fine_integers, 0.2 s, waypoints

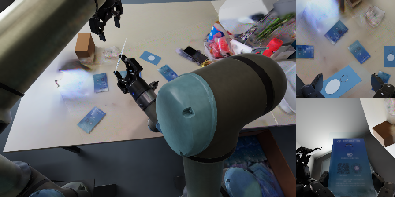R 471 68 298, 84 53 12, -16 44 -88, 79. L 567 86 370, 0 0 -100, 79 -61 0, 87. Camera 54 1 760, 47 -7 -88, -10 -99 2
47058,6831,29844,-10825,9911,-4317,7926,56744,8599,37047,-28136,-13909,-28,8724

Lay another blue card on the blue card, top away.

44701,5898,24050,-15237,9138,-7916,6911,58498,6943,28931,-26711,-16570,29,8750
